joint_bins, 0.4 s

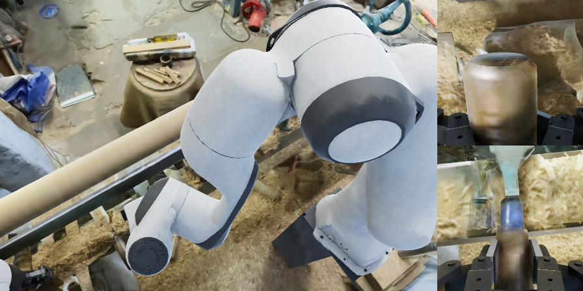R joints 36 27 26 -131 -71 144 83, 277 135 23, 42 -6 -91, -11 -99 2, 25. L joints -31 -37 72 -168 59 138 127, 277 440 94, 0 0 -100, 11 99 0, 0. Camera 30 78 865, 37 -23 -90, -54 -84 -1

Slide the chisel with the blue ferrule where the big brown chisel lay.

127 122 125 118 119 134 132 1 128 128 128 128 128 128 128 0
